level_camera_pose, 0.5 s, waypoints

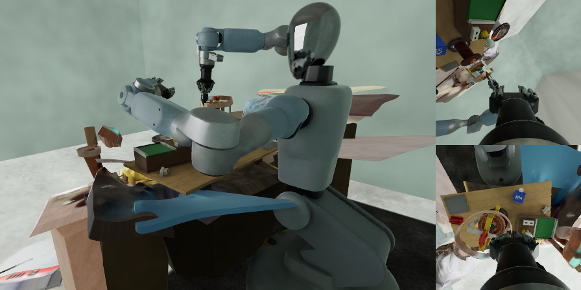R -70 154 1202, -11 99 11, -74 -1 -67, 5. L -204 51 1016, 13 -9 99, -81 -58 5, 51. Camera 1052, 0 29 96, 100 1 0
R483538551489599511426499433005 L449513504513491599419442505051

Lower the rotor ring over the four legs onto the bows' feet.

R483542551490599511426500433000 L449513504513491599420441505051
